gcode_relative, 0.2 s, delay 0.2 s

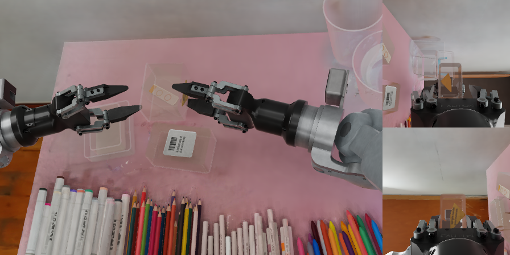R 489 6 181, 26 97 0, 0 0 -100, 50. L 482 92 183, 27 -96 -1, 0 -1 100, 70. Camera 145 -205 871, 37 25 -89, 10 -97 -23

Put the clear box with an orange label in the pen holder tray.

T1 G91 G1 X-0.3 Y-0.2 Z-0.5 A0.0 B0.0 C0.0 S40.0
T2 G91 G1 X1.4 Y-8.8 Z-1.8 A0.1 B-0.1 C0.5 S68.7
